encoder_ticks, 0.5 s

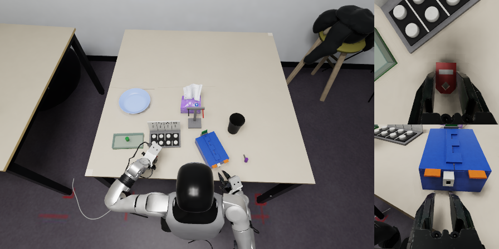R joints 36 -17 -3 -32 13 -1 32, 182 -139 46, 85 44 -29, 46 -89 0, 18. L joints -9 74 -1 -33 -64 65 3, 259 205 38, 54 -16 -83, -52 -83 -18, 25. Camera -117 40 1077, 48 0 -87, 2 -100 1
2460,1850,2018,1682,2196,2035,2408,18,1944,2885,2040,1672,1320,2791,2077,25

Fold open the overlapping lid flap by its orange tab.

2453,1878,2084,1707,2142,1989,2401,18,1908,2918,1886,1627,1571,2652,2061,0
